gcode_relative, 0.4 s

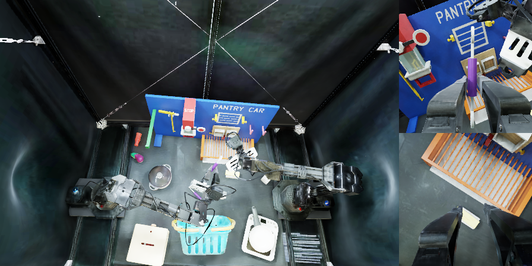R 166 -143 199, 49 22 -84, 50 -86 7, 26. L 78 -35 285, 96 -29 -1, -28 -92 -27, 11. Camera -231 66 1244, 45 -4 -89, 1 -100 5

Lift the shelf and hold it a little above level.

T1 G91 G1 X19.1 Y4.6 Z-16.4 A2.0 B-5.7 C-5.1 S26.3
T2 G91 G1 X43.8 Y17.5 Z-1.9 A-5.0 B3.4 C5.0 S0.0
